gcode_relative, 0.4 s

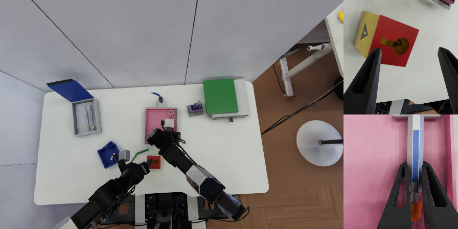R 401 -45 46, 61 -7 -79, -12 -99 0, 14. L 244 67 142, 40 -39 -83, 28 -81 51, 56. Camera 286 -58 960, 20 0 -98, -5 -100 -1

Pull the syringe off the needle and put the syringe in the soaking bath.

T1 G91 G1 X-0.3 Y-0.7 Z27.2 A0.0 B0.0 C0.0 S0.0
T2 G91 G1 X3.1 Y6.2 Z14.1 A-8.6 B8.4 C2.4 S46.1
